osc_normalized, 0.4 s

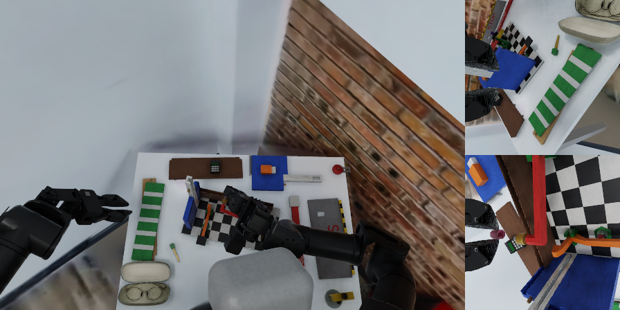R 450 34 133, 62 28 -73, 18 86 48, 13. L 351 350 225, 20 -56 -80, 85 51 -15, 24. Camera 75 47 1248, 41 -1 -91, 1 -100 2

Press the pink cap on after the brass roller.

[-0.002, 0.061, -0.005, -0.046, -0.068, -0.007, 1.00, 0.000, 0.000, 0.000, 0.000, 0.000, 0.000, 0.46]
